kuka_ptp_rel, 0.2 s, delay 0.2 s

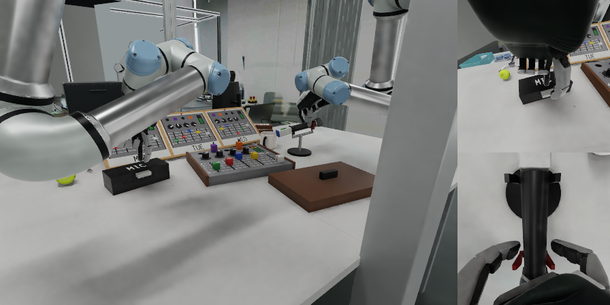R joints 25 -67 122 -300 -44 297, 427 -469 153, -8 -19 -98, 91 -40 0, 40, tips 28 103 206, 30 157 207, 11 102 144, -14 105 142, -31 108 141. L joints -30 -120 -123 92 64 80, 451 349 120, -18 -2 -98, 98 13 -18, 42, tips -30 94 213, -33 149 214, -14 98 148, 10 103 143, 26 109 141. Camera -361 557 398, 78 -54 -31, -57 -82 0

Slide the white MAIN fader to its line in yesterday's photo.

R: PTP_REL {A1 0.70, A2 0.93, A3 1.06, A4 -1.40, A5 -0.36, A6 -0.94}
R: GRIP(51.9)
R: SET_thumb({thumb_x 0.4, thumb_y -1.1, thumb_z 0.5})
R: SET_index({index_x 0.1, index_y 1.0, index_z 0.2})
L: GRIP(47.5)
